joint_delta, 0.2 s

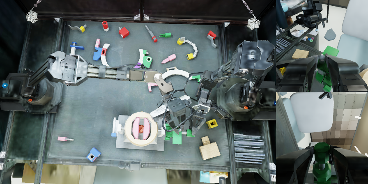R joints -13 18 66 93 88 97, -172 -228 124, -97 26 -3, -2 4 100, 28. L joints 0 39 -33 -62 61 80, -172 -158 213, -78 -42 -46, -48 88 2, 12. Camera -254 -10 1008, 27 1 -96, 4 -100 0

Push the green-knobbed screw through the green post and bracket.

R505508479512499511472 L498499502500498499488
